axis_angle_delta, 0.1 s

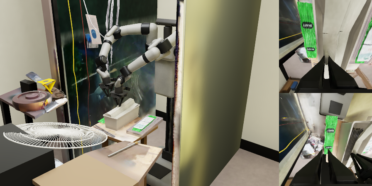R 360 -219 141, -3 14 -99, -16 98 15, 14. L 394 -84 116, 0 -1 -100, -17 99 -1, 9. Camera 1645 1198 853, -71 -62 -34, -66 75 0

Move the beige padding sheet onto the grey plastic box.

right gripper: 1.4
left position: 0.3 -0.7 -0.9; rotation: 0.82 -0.50 -0.30 1.0; gripper: 0.0
